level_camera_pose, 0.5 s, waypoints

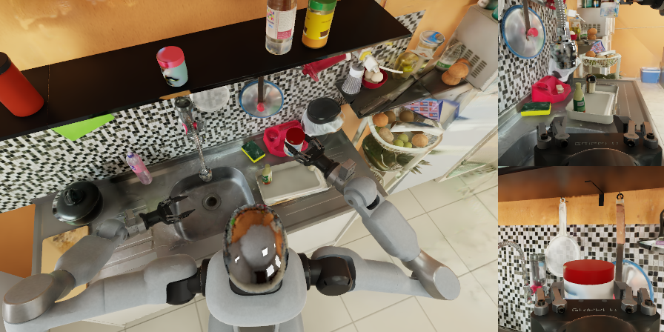R 140 804 629, -66 -2 75, 75 -1 66, 64. L -255 1034 485, 84 21 50, 51 0 -86, 66. Camera 1243, -1 84 54, 100 2 0
R535701407434498575575499566064 L436759371584521550551500414066

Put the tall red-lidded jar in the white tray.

R536751419426497567567500574046
